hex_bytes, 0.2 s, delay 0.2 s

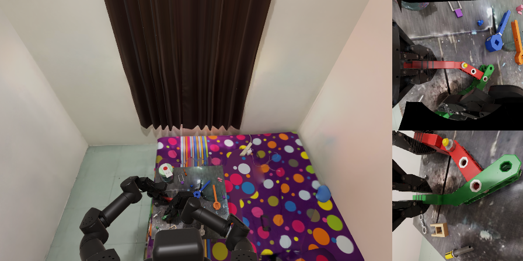R -151 1306 396, -48 86 -15, 30 0 -95, 16. L -170 1312 510, 50 86 -9, -17 0 -99, 16. Camera 1335, 2 76 65, 100 -2 0

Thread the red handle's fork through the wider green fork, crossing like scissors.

800800800800800800FFF8308248248037FD7F8FFF
